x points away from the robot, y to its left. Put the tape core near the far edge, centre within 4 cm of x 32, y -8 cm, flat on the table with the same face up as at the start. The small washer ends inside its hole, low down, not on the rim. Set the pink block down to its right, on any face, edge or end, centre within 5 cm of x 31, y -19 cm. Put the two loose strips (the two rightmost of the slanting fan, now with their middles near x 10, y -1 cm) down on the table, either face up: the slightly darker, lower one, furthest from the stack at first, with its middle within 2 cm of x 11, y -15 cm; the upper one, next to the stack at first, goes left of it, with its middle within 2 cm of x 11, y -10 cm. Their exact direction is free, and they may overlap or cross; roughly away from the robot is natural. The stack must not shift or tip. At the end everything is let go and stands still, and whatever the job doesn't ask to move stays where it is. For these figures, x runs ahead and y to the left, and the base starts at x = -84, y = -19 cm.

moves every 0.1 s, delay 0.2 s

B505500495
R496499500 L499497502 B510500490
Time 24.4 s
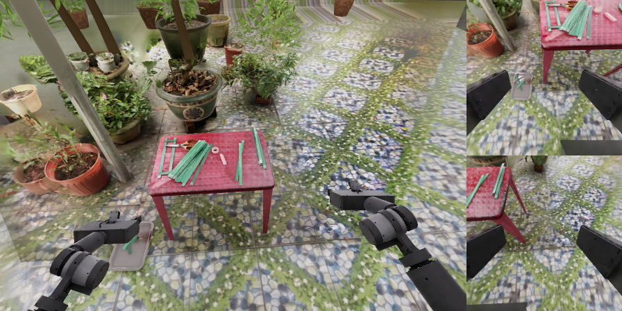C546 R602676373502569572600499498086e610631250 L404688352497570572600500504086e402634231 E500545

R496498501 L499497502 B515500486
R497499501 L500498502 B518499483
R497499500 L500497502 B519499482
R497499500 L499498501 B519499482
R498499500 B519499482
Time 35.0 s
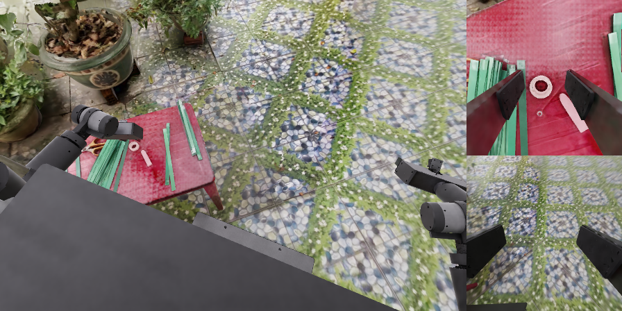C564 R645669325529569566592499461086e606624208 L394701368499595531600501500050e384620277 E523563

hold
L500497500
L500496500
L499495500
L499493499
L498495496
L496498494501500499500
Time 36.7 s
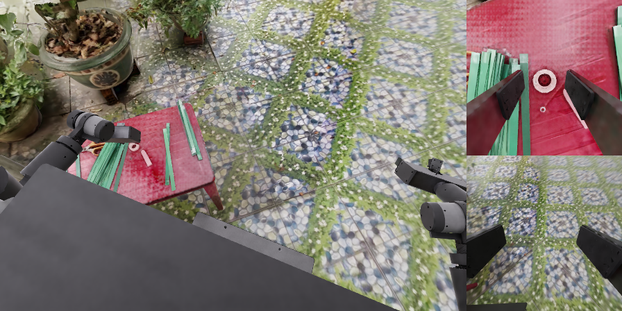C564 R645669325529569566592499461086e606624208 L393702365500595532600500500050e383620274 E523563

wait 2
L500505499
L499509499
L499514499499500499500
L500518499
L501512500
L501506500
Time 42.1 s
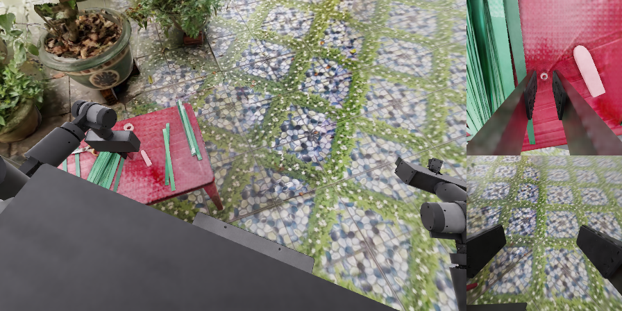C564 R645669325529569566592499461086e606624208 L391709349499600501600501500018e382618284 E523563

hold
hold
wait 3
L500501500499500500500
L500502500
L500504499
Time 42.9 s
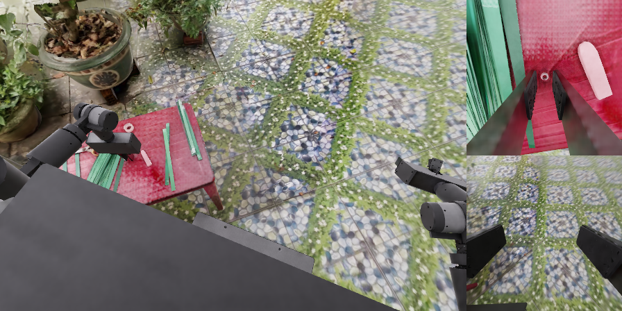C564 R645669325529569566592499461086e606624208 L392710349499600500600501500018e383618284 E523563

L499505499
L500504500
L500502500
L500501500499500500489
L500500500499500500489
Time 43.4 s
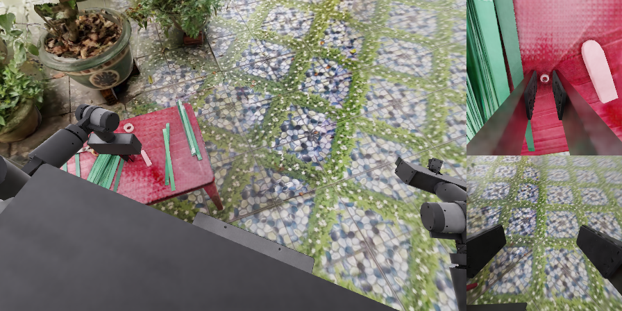C564 R645669325529569566592499461086e606624208 L392712349499600500600501500018e383618284 E523563

hold
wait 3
L500494500
L500488500
L498484507502500500500
L496480515503500500500
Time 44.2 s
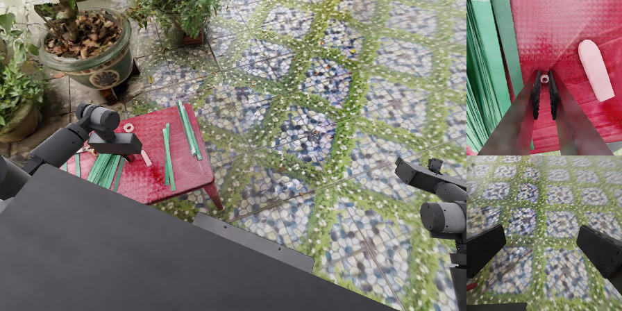C564 R645669325529569566592499461086e606624208 L392708350500600500600500499009e383618286 E523563

L492487535508499500500
L489494554512498500500
L487499561514497500500
L487502566515497499500
L490503552512498499500
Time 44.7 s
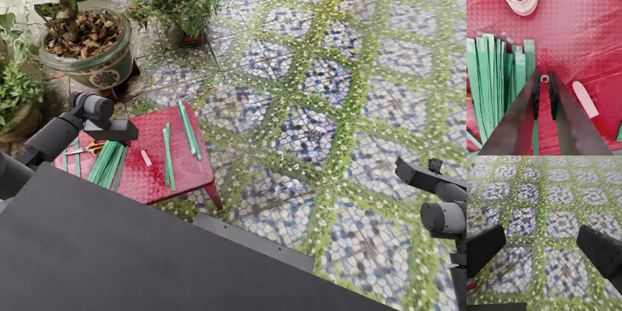C564 R645669325529569566592499461086e606624208 L387705370499599516600501502009e383616291 E523563

L493501539509499500500
L496500520505499500500
L499499505
L500500500
hold
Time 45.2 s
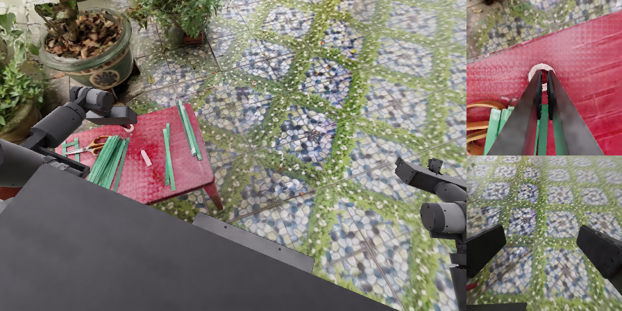C564 R645669325529569566592499461086e606624208 L383706387499596529600500504005e385613300 E523563

hold
hold
L501500496496500500513
L502500492493501500513
L504500487489501500500
L505500483485501500500
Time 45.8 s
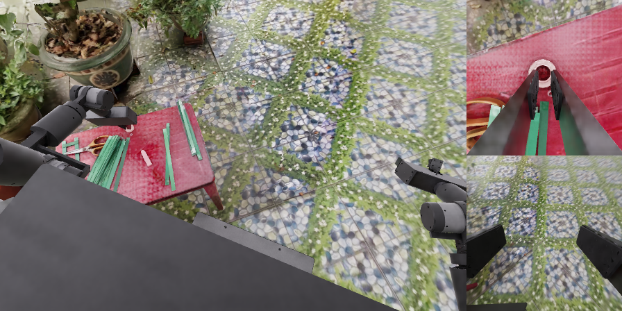C564 R645669325529569566592499461086e606624208 L384706384499598522600500504017e386611303 E523563

L504501487488501500500
L503503491491500500500
L502506496495500500500
L502507501
L502505501
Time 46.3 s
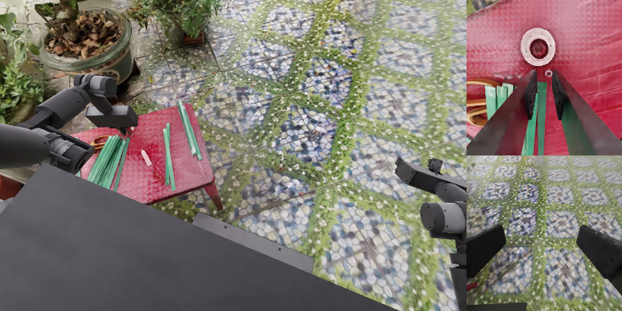C564 R645669325529569566592499461086e606624208 L384708378499600504600501503017e389606312 E523563

L501502500
hold
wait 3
L502500501
L503500502501501500500
L504501503
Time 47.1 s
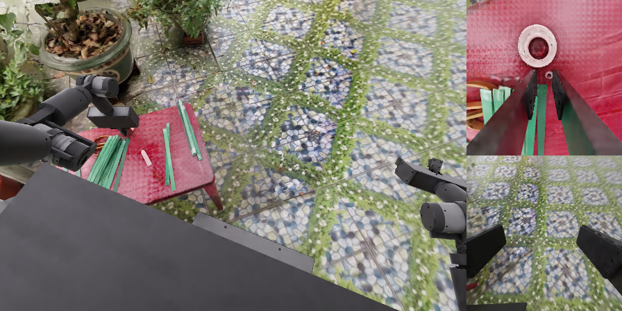C564 R645669325529569566592499461086e606624208 L385709379499600505600501503017e390605313 E523563

L504503503501500499500
L502505501
L500505500
L500504500
L501502500
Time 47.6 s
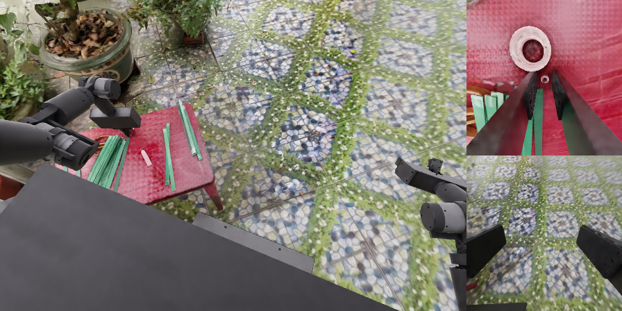C564 R645669325529569566592499461086e606624208 L386711379500600506600500503017e391605314 E523563

L501500501500500500489
L500500500500500500489
hold
hold
hold
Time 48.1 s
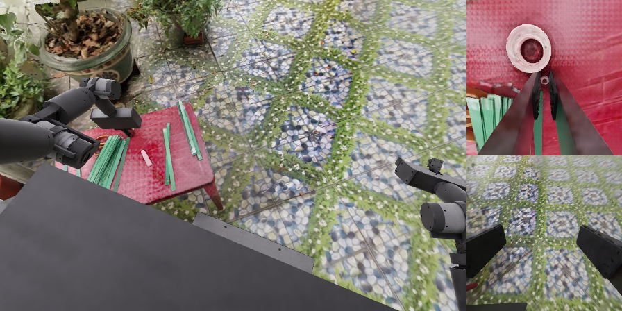C564 R645669325529569566592499461086e606624208 L387711380500600506600500502009e391605314 E523563

hold
L500494500
L500489500
L499485501
L499482500
L497488504504500501500
L496495508507500501500
L493500512511499500500
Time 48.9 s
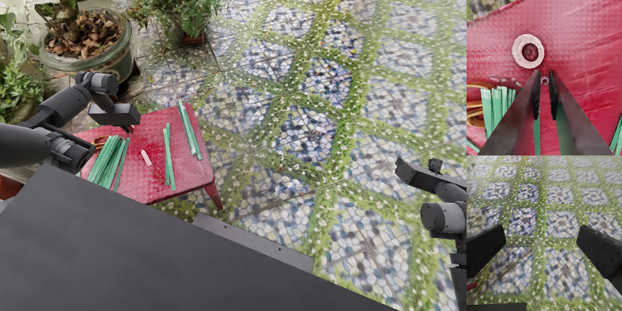C564 R645669325529569566592499461086e606624208 L387705380500600508600500502009e388608310 E523563

L491502515514498500500
L492503512511498501500
L495502509508499501500
L498501504505499500500
hold
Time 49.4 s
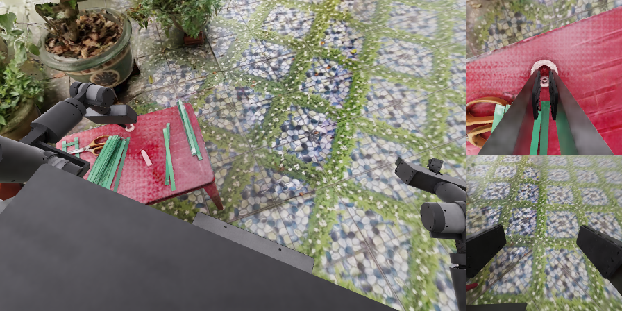C564 R645669325529569566592499461086e606624208 L382705387497596528600501504009e385612302 E523563

hold
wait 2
L500500502
L501500503
L501499502500500500511
L500499500500500500511
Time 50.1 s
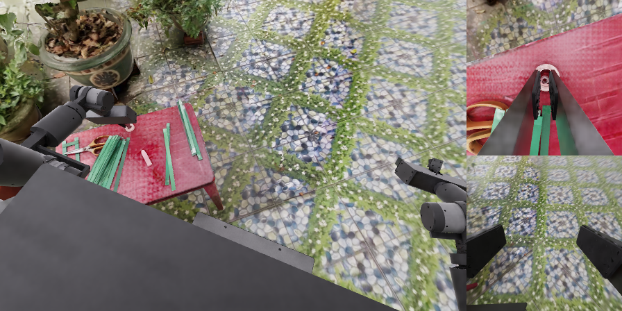C564 R645669325529569566592499461086e606624208 L382705388497596530600501505009e385613300 E523563

hold
hold
hold
hold
hold
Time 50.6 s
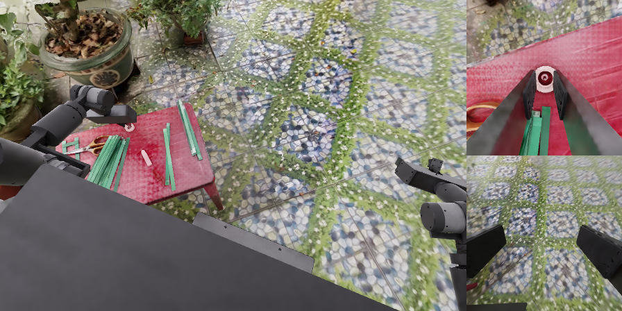C564 R645669325529569566592499461086e606624208 L382705388497595530600501505019e385613300 E523563

L500498500500500500512
L500496500500500500512
L502495497
L503494495500498500500
L512497479500491500500
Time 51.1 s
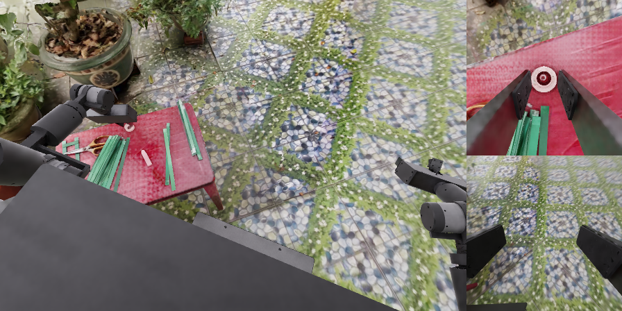C564 R645669325529569566592499461086e606624208 L383704388498595530600501505031e387614297 E523563

L522499464500486500500
L530501451500482500500
L533501444501478501500
L533500446501479501500
L531502448500481500500
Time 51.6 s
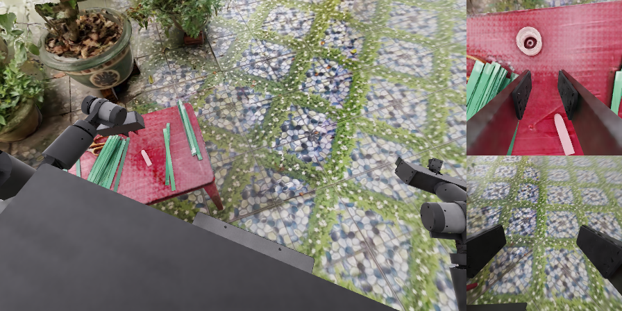C564 R645669325529569566592499461086e606624208 L396702369488595529594501535031e395622282 E523563

L524505462500486500500
L516506475501491500500
L507507488500496500500
L501507497
L501504500
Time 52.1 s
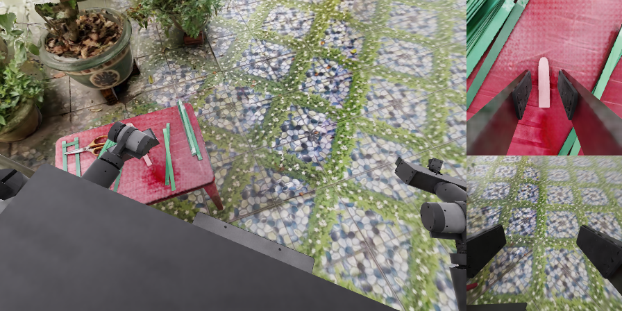C564 R645669325529569566592499461086e606624208 L408705351482595526584501555031e409627265 E523563

L500502500e493500501
Le492500501
hold
hold
hold
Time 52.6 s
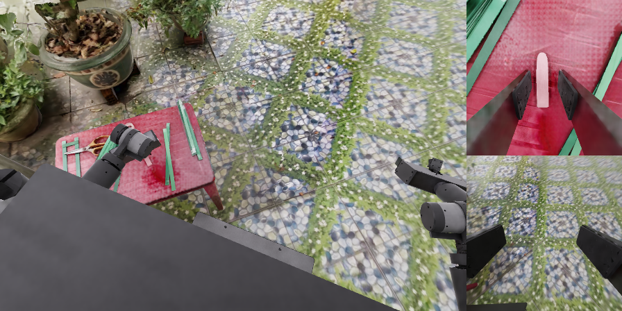C564 R645669325529569566592499461086e606624208 L408706352482595526584501555031e408627265 E523563

L499503500
L497506499
L497508499
L498510500501499500500
L499507500
L499504500
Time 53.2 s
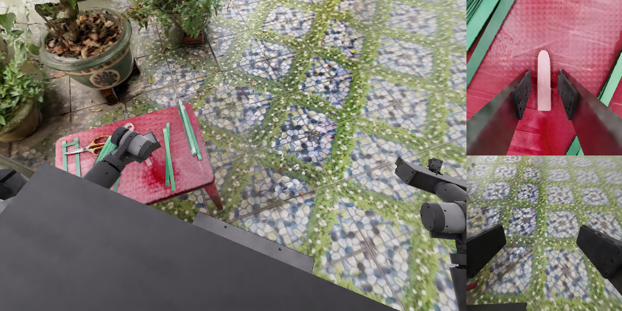C564 R645669325529569566592499461086e606624208 L407710352482595527583500555031e407627265 E523563

L500502500500500500479
L500500500500500500479
L500499500500500500493
L500500500500500500495
L500500500500500500495
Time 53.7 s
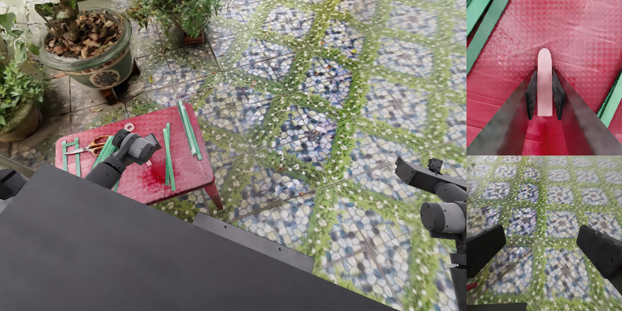C564 R645669325529569566592499461086e606624208 L407711351482595527583500555016e407627265 E523563

L500500500500500500495
L500500500500500500505
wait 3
L500496500
L500492500
L501489507500502500500
L501487513500503500500
L503491533500508500500
L506496549500512500500
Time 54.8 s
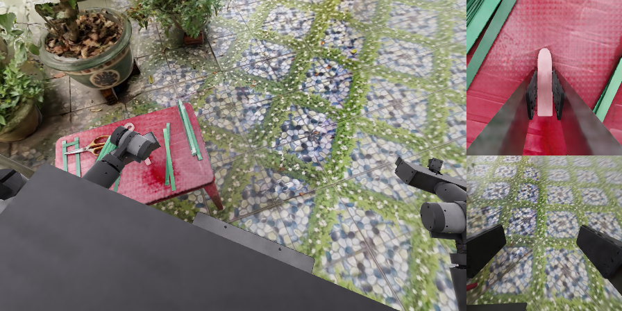C564 R645669325529569566592499461086e606624208 L407707354482595527584500554016e406626271 E523563

L507496562500514500500
L508498568500516500500
L507498564501515500500
L506500558501513500500
L505504540501508500500
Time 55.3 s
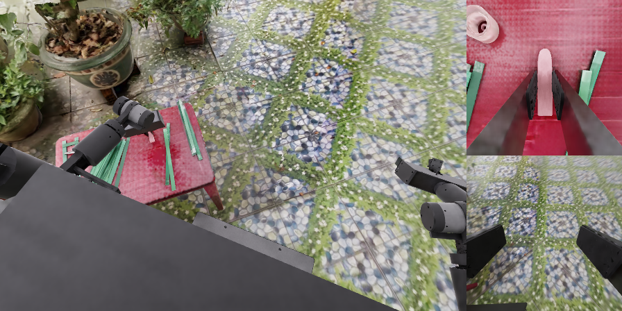C564 R645669325529569566592499461086e606624208 L410707384490595530596501529016e404620294 E523563

L502507524501504499500
L501508510
L500507502
L500503501500500500516
L501500500500500500516
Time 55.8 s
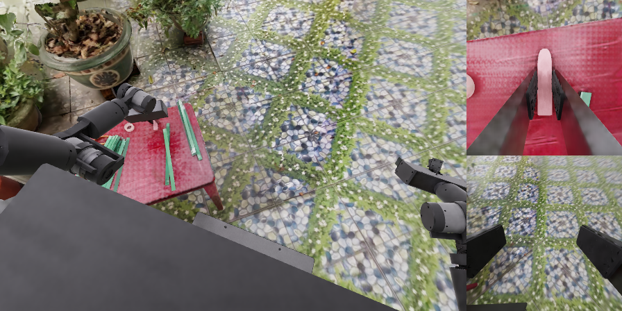C564 R645669325529569566592499461086e606624208 L410711396493595531598500520016e405613309 E523563

L500500500500501501505
hold
hold
hold
hold
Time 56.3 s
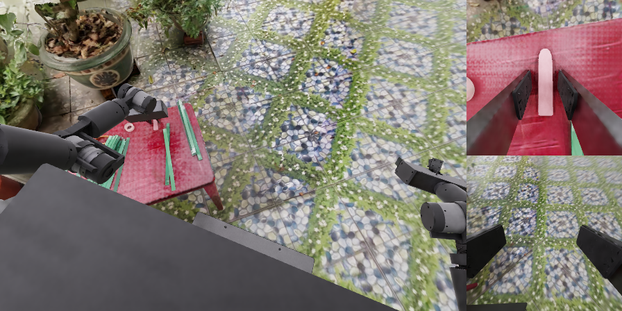C564 R645669325529569566592499461086e606624208 L410710396493595531598501520031e405613309 E523563

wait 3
L500496500
L500493500
L500490499
L499489497
L496492489499501500493
L492497480497501500493
L488499470497502499500
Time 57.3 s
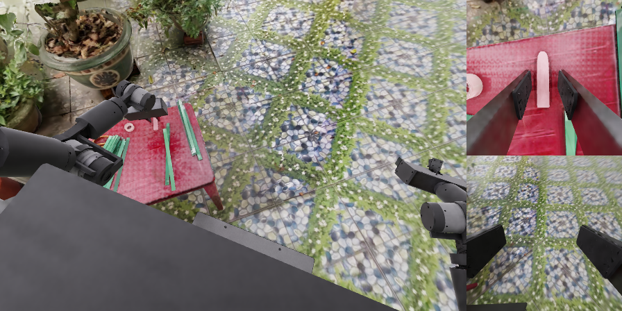C564 R645669324529569566592499461086e606624208 L410706395494595531598501519027e402615305 E523563

L485500463497503500500
L482501454495503500500
L479501448494504500500
L477501443494504500500
L476502439494504500500
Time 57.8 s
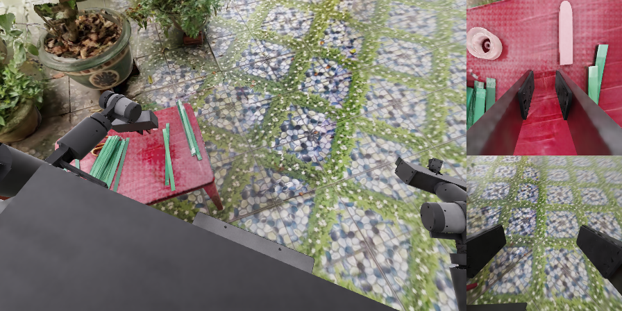C564 R645669325529569566592499461086e606624208 L401705370496597523599501513025e391620286 E523563

L475501437494505500500
L474501434494505500500
L473501434494505500500
L474501435493505500500
L475501437494504500500
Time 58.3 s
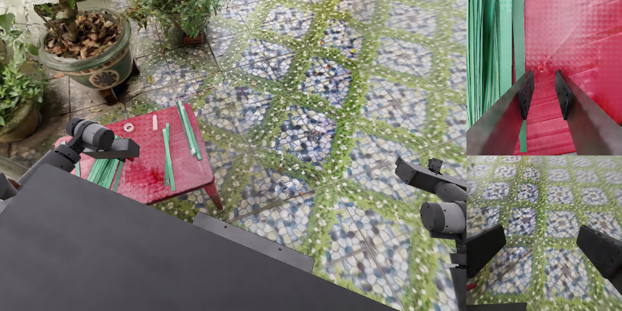C564 R645669325529569566592499461086e606624208 L390705339498599514600501504025e380619263 E523563

L476501439494504500500
L478501443494504500500
L480500450495504500500
L483501458496503500500e498486471
L486500464496502500500e501489475
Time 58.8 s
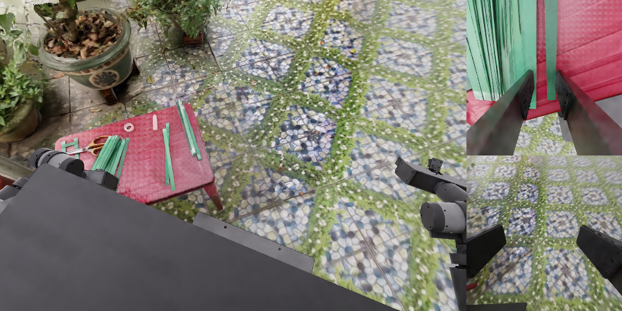C564 R645669325529569566592499461086e606624208 L378705306499600502600501495025e373610241 E523563

L490502474497501500500
L493504482498501500500
L497506491
L499508497
L500506499
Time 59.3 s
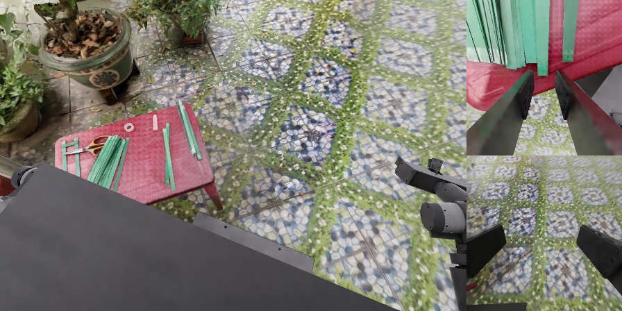C564 R645669325529569566592499461086e606624208 L374707296499600499600501493025e372606234 E523563

L500503500
hold
Le505502498
Le505502498
hold
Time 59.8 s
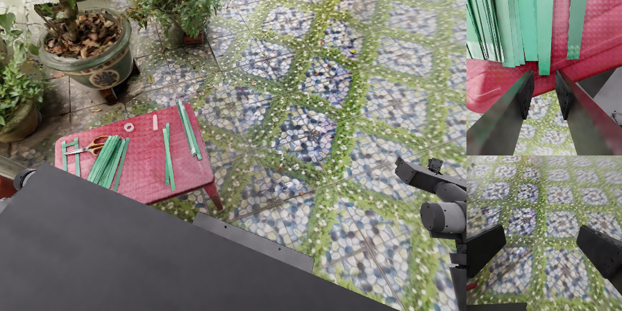C564 R645669325529569566592499461086e606624208 L374709296500600499600500492025e373607234 E523563

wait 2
L499502500500501501500
L497503500
L498505501
L499506501
L500504500
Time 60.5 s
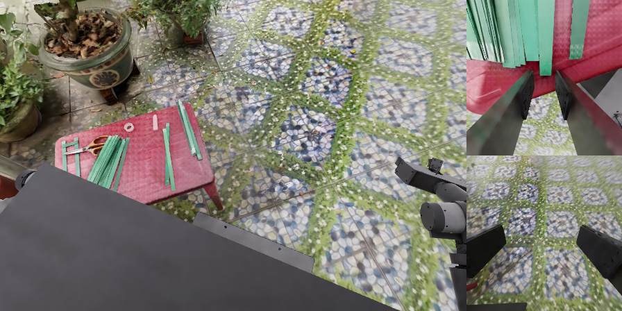C564 R645669325529569566592499461086e606624208 L373710295498600499600501492025e374607234 E523563

L500503500
L500501500500501500484
L500500500500501500484
L500500500500500500495e506503498
Le507503498
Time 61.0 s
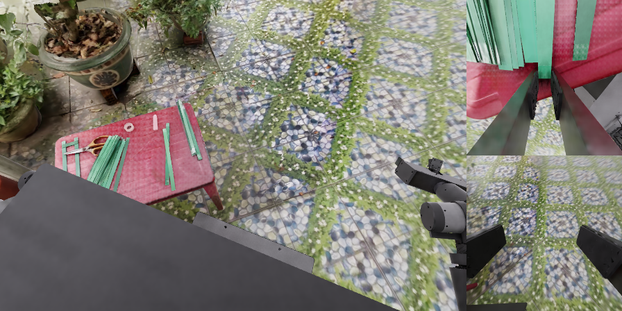C564 R645669325529569566592499461086e606624208 L373711295499600499600501492013e374608234 E523563

hold
L500500500500500500506
hold
L500496500
L500493500
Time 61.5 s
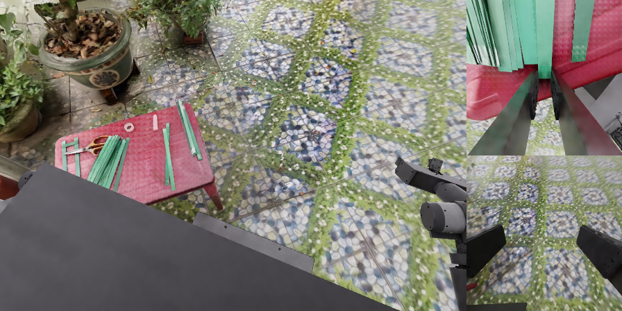C564 R645669325529569566592499461086e606624208 L373711296499600499600501491013e375609234 E523563

L512491504500497500500
L525490507500494500500
L544493514501490500500
L558497519501486500500
L561500519500486499500e552527514
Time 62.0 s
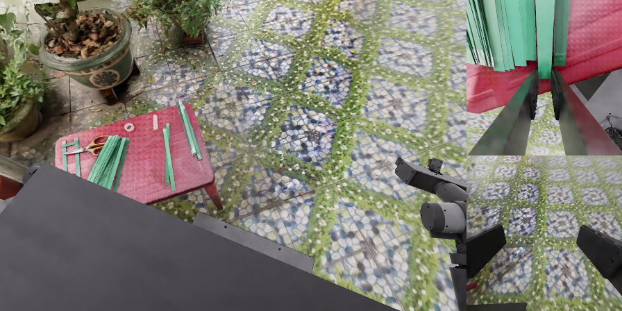C564 R645669325529569566592499461086e606624208 L387708300498600499600502504013e385614236 E523563

L558502519500486500500e553523515
L541505514501490500500
L524507509501495499500
L510506504
L503505501
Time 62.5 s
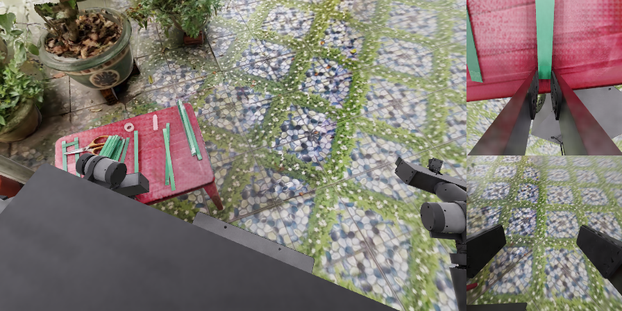C564 R645669324529569566592499460086e606624208 L408710308499600500598502522013e401622241 E523563

L500503500500500500514
L500500500500500500511e496500502
Le496500502
hold
hold
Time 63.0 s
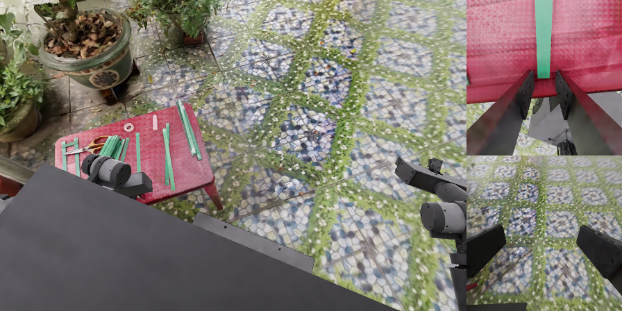C564 R645669325529569566592499461086e606624208 L409711308499600500597501523024e402623242 E523563

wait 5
L500496500
L500493500
L496490499500501500500
L493488498500502500500
L474492492499507500500
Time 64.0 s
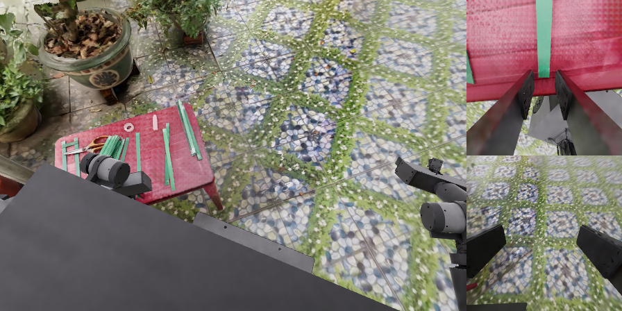C564 R645669325529569566592499461086e606624208 L409708308500600500598500522024e397621241 E523563

L455497487499511500500
L448500487500512501500
L449502486500512500500
L467504491500507500500
L485506496500503500500
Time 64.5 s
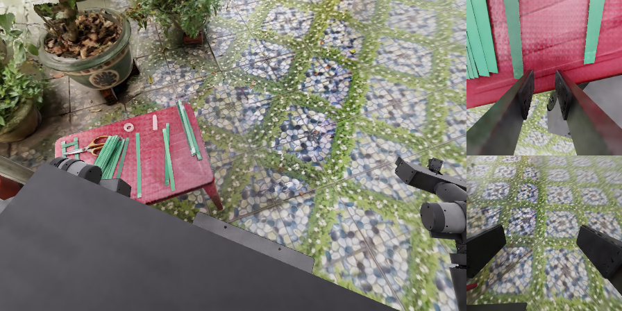C564 R645669325529569566592499461086e606624208 L388707302500600499600500503024e387617237 E523563

L496506498
L499505499e507503500
L500503500e508504500
hold
hold
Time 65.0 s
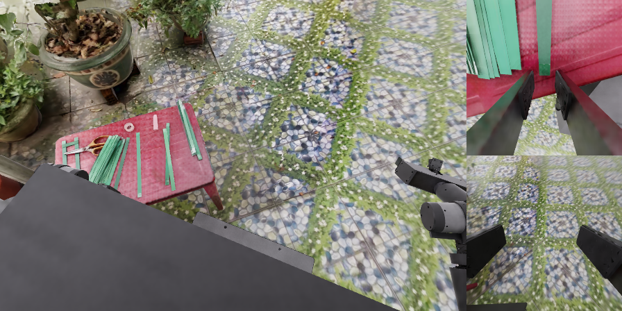C564 R645669325529569566592499461086e606624208 L384709300499600499600501500024e383614236 E523563

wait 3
L500502500
L499503500
L500504501
L500505500
L500503500
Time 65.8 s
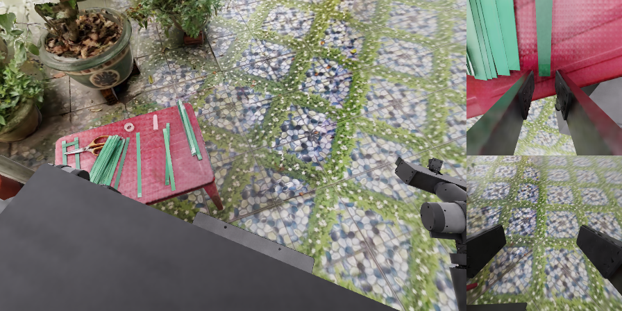C564 R645669325529569566592499461086e606624208 L383711300499600499600501500024e384615236 E523563

L500502500e506503501
L500501500500500501485e507503501
L500500500500499501485
L500500500500500500495
hold
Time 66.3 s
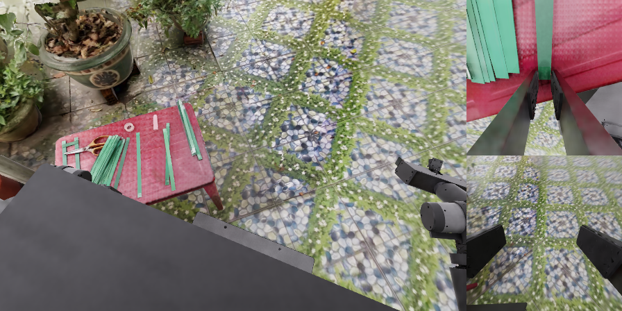C564 R645669325529569566592499461086e606624208 L383712300498600499600502500014e385615236 E523563

hold
L500499500499500500505
L500496500
L500494500
L513492503500498500500
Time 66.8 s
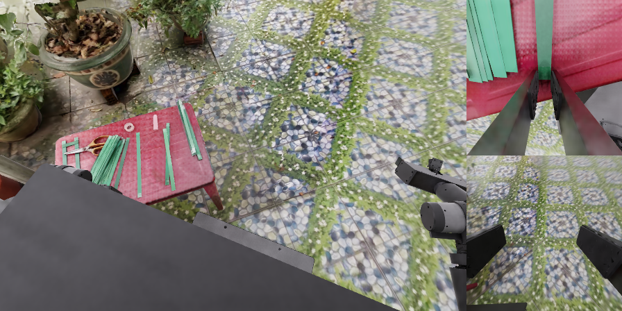C564 R645669325529569566592499461086e606624208 L384711300499600498600501501014e387616237 E523563

L525490507500496500500
L543493513500493500500
L558496517500490500500
L561499518501491499500e546516515
L560501517501491499500
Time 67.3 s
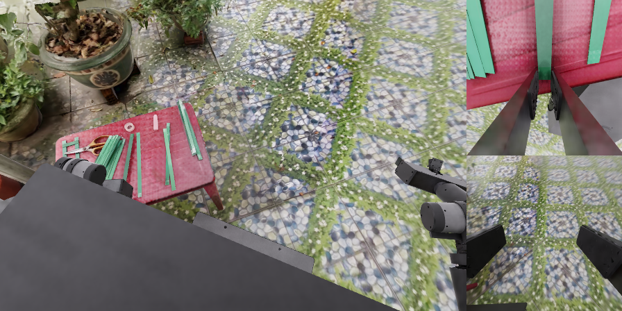C564 R645669325529569566592499461086e606624208 L404708307499600499599501513014e398621241 E523563

L542504512500493500500
L524507508500497500500
L511507503e491502508
L503505501e482500505
L497502500500500500514
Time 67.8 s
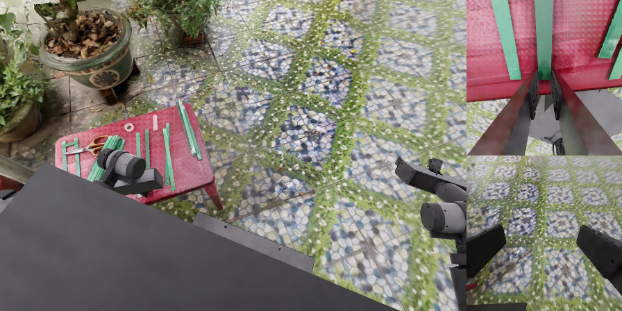C564 R645669324529569566592499461086e606624208 L421711312500600499598500521014e409625246 E523563

L499500500500500500511
hold
hold
hold
hold
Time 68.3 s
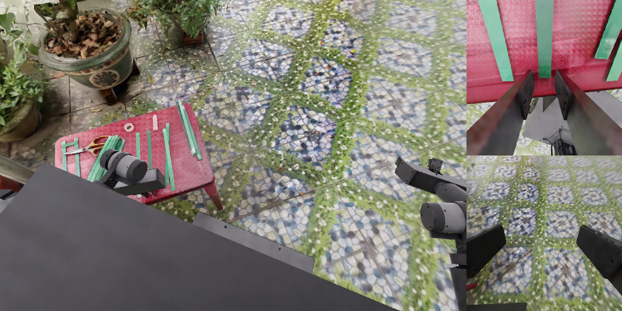C564 R645669325529569566592499461086e606624208 L420711312500600499598501521025e406625249 E523563

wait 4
L499495505
L497490510
L494486525
L491483538
L489476544e492503543
L488471545
L491474536
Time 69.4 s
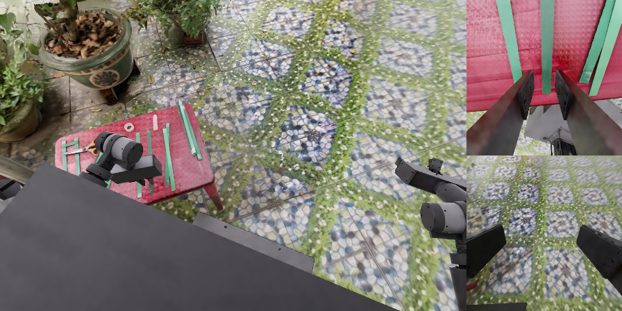C564 R645669325529569566592499461086e606624208 L416703326500600499598500522025e404626259 E523563

L494478526
L498488513
L500497503
hold
hold
